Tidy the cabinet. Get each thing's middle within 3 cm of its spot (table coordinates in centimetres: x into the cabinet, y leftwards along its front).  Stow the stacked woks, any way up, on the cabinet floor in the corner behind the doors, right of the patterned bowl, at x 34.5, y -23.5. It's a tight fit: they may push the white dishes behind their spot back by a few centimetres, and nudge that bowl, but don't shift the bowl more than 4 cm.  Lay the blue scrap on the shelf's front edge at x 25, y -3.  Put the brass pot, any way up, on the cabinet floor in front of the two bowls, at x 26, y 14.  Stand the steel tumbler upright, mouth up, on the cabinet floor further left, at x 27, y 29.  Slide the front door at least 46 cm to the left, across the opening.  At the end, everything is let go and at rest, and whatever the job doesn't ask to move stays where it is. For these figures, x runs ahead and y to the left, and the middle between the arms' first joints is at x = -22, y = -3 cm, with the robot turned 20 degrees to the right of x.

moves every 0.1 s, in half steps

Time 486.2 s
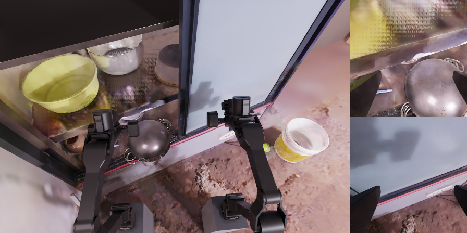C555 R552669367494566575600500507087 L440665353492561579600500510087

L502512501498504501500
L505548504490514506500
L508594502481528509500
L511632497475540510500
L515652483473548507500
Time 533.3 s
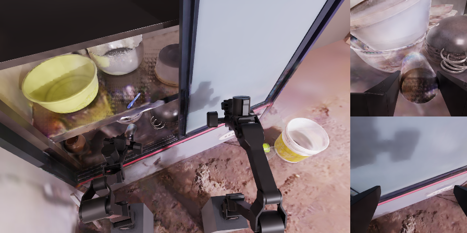C555 R552669367494566575600500507086 L441710364514526596598507484041

L607542473470540502500
L590532469475534501500
L566524470481526501500
L540514482490516499500
L514504494498506499500
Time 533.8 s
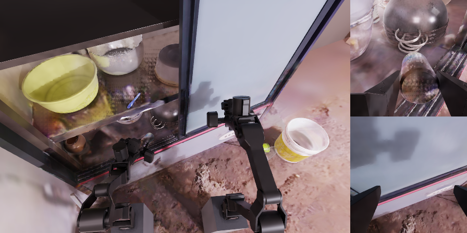C555 R552669367494566575600500507086 L459717358535541584592503461041

hold
hold
hold
hold
L502508499498500501500
L502516499
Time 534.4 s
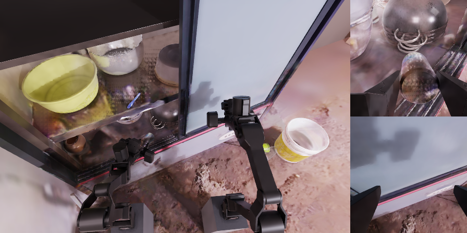C555 R552669367494566575600500507086 L459717358535541584592503461041

L501520496496500501500
L501520496
L501512498
L501512498498502501500
L501516496
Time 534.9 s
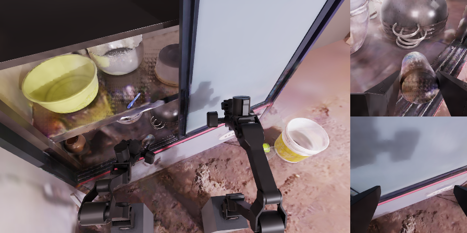C555 R552669367494566575600500507086 L459720358535542584592503460041

L501518496
L500520494496500501500
L501516496
L501514496
L501512496496500501500
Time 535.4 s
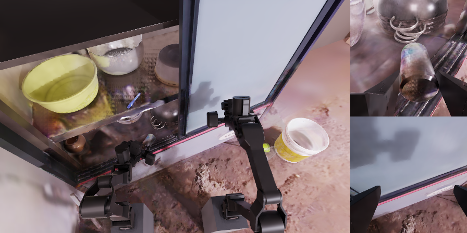C555 R552669367494566575600500507086 L460724357535544583591503459041

L501512496
L501512496
L501512496
L501512496
L501512496496500501500
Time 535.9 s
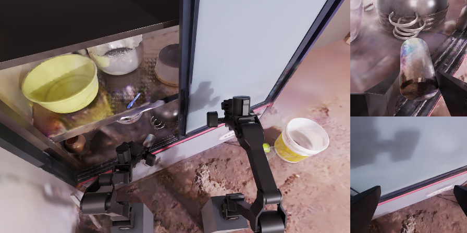C555 R552669367494566575600500507086 L460726357535545582591503459041

L499512496
L499514496
L501512498
L501512496496502499500
L499512496
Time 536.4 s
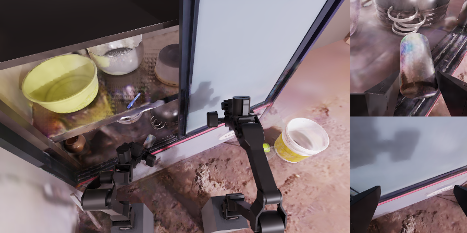C555 R552669367494566575600500507086 L460728356536547581591502459041

L501506498
L501504498
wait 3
L501504498
hold
hold
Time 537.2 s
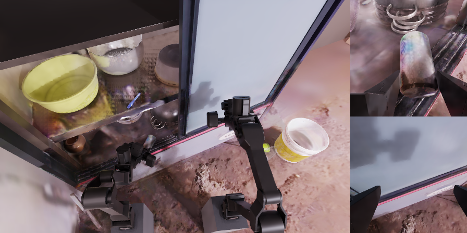C555 R552669367494566575600500507086 L460729356536547581591501459041

hold
L501500498499500502540
L501500498499500502540
L500500500500500500530
L499496504502500499508
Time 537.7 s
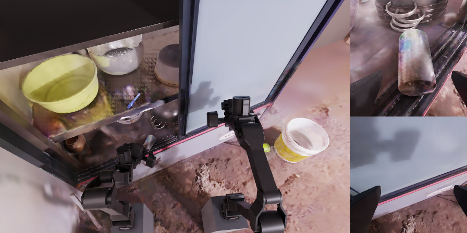C555 R552669367494566575600500507086 L460729356536548580591501459084

L499498502
hold
hold
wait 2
L494488498499494496500
L490478499501488490500
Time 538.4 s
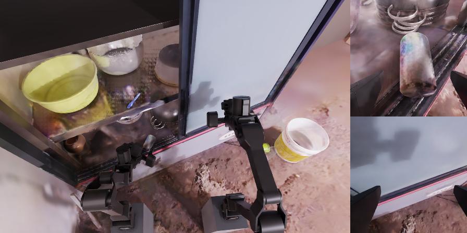C555 R552669367494566575600500507086 L460728356535547581592500461081

L490480499501488490500
L490480497501488490500
L488476497501488490500
L488482497498490491500
L494490500499494496500
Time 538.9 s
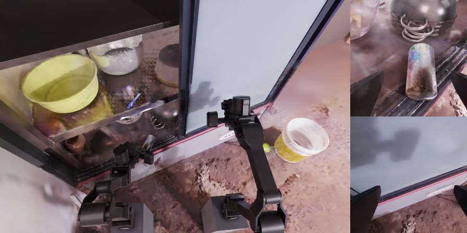C555 R552669367494566575600500507086 L457723355530544585595492470081

hold
hold
hold
hold
L485498508503496503500
L441488534513484512500
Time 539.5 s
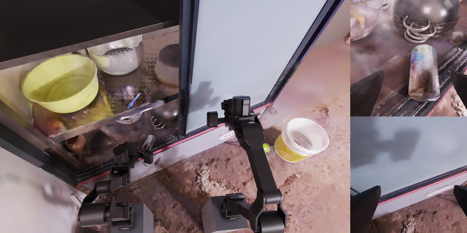C555 R552669367494566575600500507086 L454722357527543586596494473081

L380478560522466525500
L324470568529452537500
L288468556527444545500
L276470530525440546500
L290476502519444545500
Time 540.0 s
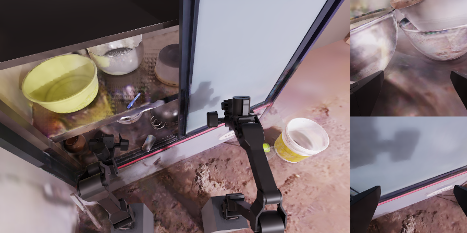C555 R552669367494566575600500507086 L407715369475523594594529518081

L329484482511452536500
L391490480504470522500
L455496490502488509500
L492500498
hold
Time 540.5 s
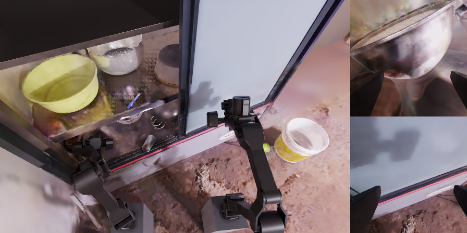C555 R552669367494566575600500507086 L388713366456515589585540535081

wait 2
L488500499501494498500
L477500500499490496500
L469498500498488493500
L469498500498488493500
L467496499500488494500
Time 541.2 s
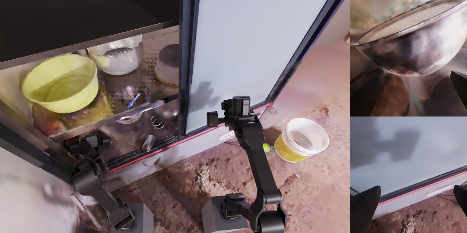C555 R552669367494566575600500507086 L382713366450518585583537541081

L480498499499492496500
L480498497499490496500
L476496497499488496500
L474496497499488496500
L476496497500488494500
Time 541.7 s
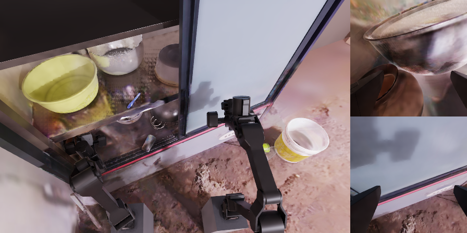C555 R552669367494566575600500507086 L376713365443521580581534548081

L472498495500484494500
L476496497501486496500
L478498496501488496500
L479498494500490494500
L479498494500490494500
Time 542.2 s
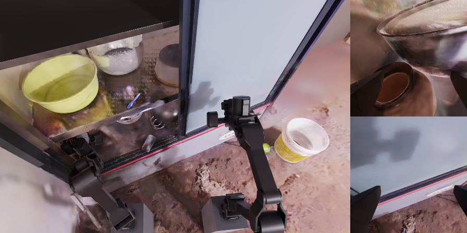C555 R552669367494566575600500507086 L370712364436524573576530557081

L478498496499490496500
L480498497501492496500
L485498496501492496500
L487500496499492496500
L487500496499494496500
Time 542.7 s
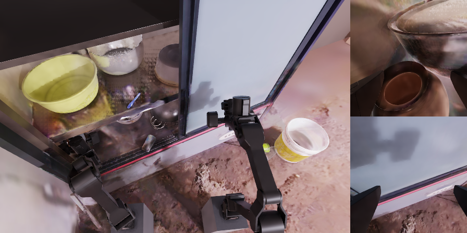C555 R552669367494566575600500507086 L366712363432526568573528562081

L490496497
L492500498502494499500
L494502500503494497500
L492502500505492495500
L490504497504494495500
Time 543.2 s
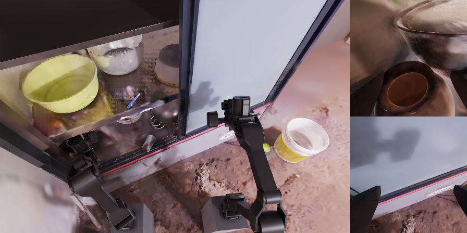C555 R552669367494566575600500507086 L364712363430527566571524566081

L492504498504494495500
L492500500505494495500
L492502500505492495500
L490504497505492495500
L494504498
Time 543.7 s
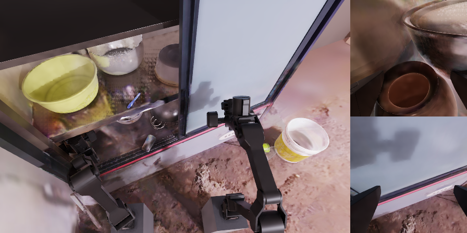C555 R552669367494566575600500507086 L362712362427526563568520571081

L494504498503496497500
L494506498504496495500
L492508498504494493500
L492508498504494493500
L497510497501496496500
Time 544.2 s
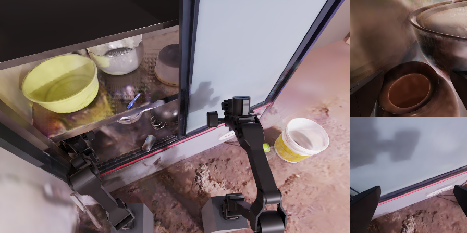C555 R552669367494566575600500507086 L360712362425526561565515574081

L499508498
L501510498
L501510498
L501510498
L501508498
L501508498
L501510498
L501510498
L501508498
L501508498
L501510498
L501510498
L501508498
L501504498493500504500
L501502496487500509500
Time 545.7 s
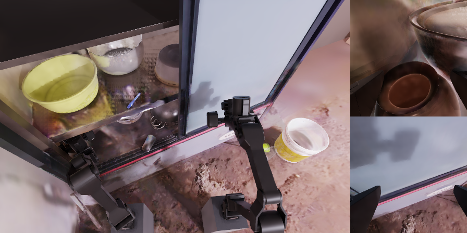C555 R552669367494566575600500507086 L360712362425526560565515574081

L503500497486502513500
L501498496486502513500
L501496498492500508500
hold
hold
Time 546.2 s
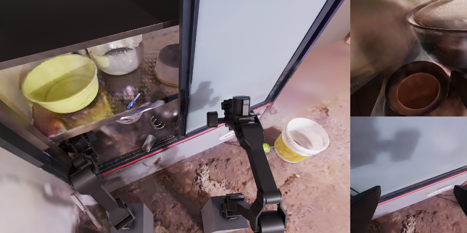C555 R552669367494566575600500507086 L360712361423526558564528572081

hold
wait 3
L498504501507498496500
L494506500512496493500
L494504500512496495500
L494502500512494495500
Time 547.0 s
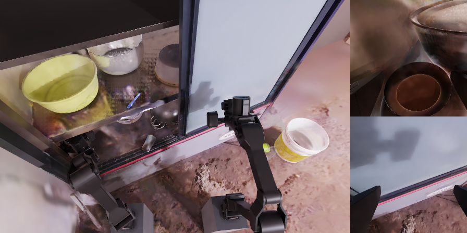C555 R552669367494566575600500507086 L360712362423524558563521575081

L493504502516494494500
L493504502514494494500
L496504501505498497500
L498500499
hold
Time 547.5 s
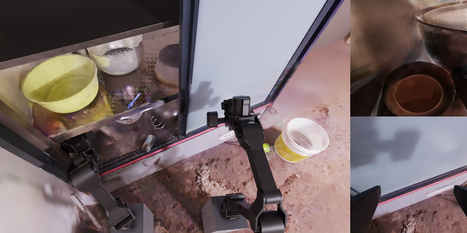C555 R552669367494566575600500507086 L359713362422523558561513578081

hold
hold
L500502500500500500495
L500500500500500500495
L500500500500500500490
L500500500500500500490
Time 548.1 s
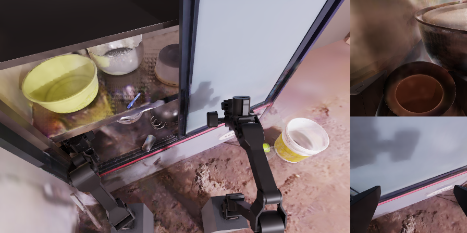C555 R552669367494566575600500507086 L359713362422523558561513578073

L500500500500500500495
L501502498500500500490
L500502500500500500495
L500500500500500500490
L500502500500500500490
